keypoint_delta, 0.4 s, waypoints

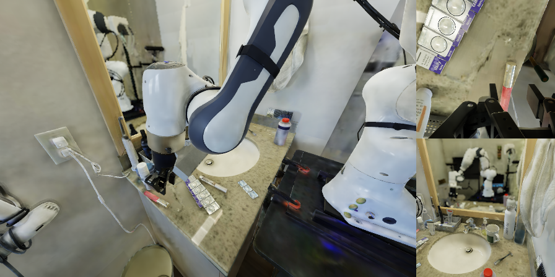R -130 348 299, -16 99 5, -44 -2 -90, 40. Camera 440, 0 51 86, 100 0 0

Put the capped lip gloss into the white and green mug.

R476521494503498502502501512
